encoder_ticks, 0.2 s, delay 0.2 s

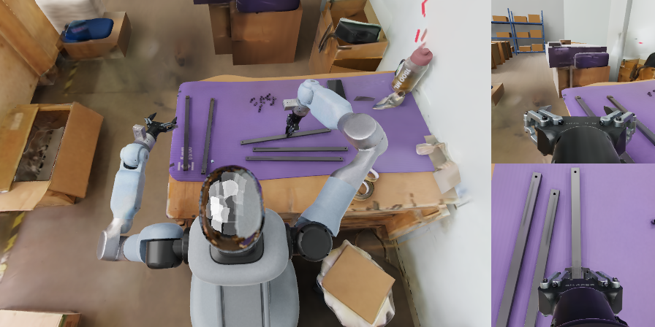R joints -128 -55 74 66 46 -6 -65, 580 -249 17, -2 18 -98, 99 13 0, 20. L joints 47 -44 -29 -101 -46 35 7, 656 331 119, 92 -26 -30, -27 -96 0, 103. Camera -147 -27 1111, 46 -1 -89, -4 -100 -1
595,1419,2888,2799,2566,1983,1306,20,2582,1543,1722,903,1528,2445,2133,103

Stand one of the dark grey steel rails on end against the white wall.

602,1420,2888,2804,2565,1976,1301,0,2582,1543,1722,903,1528,2445,2133,103
